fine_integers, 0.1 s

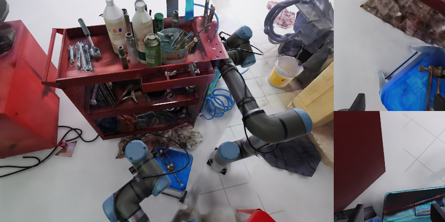R 377 -686 413, 46 0 -89, 2 -100 1, 88. L 320 51 370, 7 -11 -99, -29 -95 8, 87. Camera 102 184 1296, 28 -41 -87, -82 -57 0
37680,-68647,41329,30485,352,7463,8760,31989,5061,37022,30119,-4365,1277,8692

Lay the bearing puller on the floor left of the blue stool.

37680,-68647,41330,30484,352,7463,8760,27904,-314,35903,30526,-5374,422,8760
